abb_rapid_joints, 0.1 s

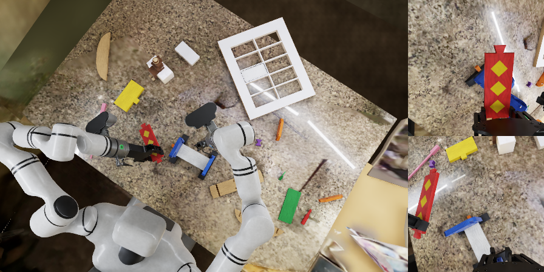R joints 99 79 -131 -43 -70 -97 164, 372 -12 186, -8 23 -97, 88 -43 -18, 22. L joints -38 -49 87 126 68 79 61, 251 109 197, 18 -50 -85, 74 -50 45, 47. Camera 292 -54 1163, 10 5 -99, 48 -88 1
T_ROB_R: MoveAbsJ [99.4,78.9,-131.2,-42.6,-70.3,-96.9,163.6], vmax, fine, tool0;
T_ROB_R: g_MoveTo 21.7;
T_ROB_L: MoveAbsJ [-37.9,-48.6,87.0,126.1,68.3,78.6,61.3], vmax, fine, tool0;
T_ROB_L: g_MoveTo 47.4;

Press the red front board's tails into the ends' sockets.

T_ROB_R: MoveAbsJ [97.6,76.1,-129.5,-42.5,-68.7,-96.7,164.8], vmax, fine, tool0;
T_ROB_R: g_MoveTo 21.3;
T_ROB_L: MoveAbsJ [-39.7,-52.3,87.4,126.1,71.9,77.0,63.5], vmax, fine, tool0;
T_ROB_L: g_MoveTo 2.7;
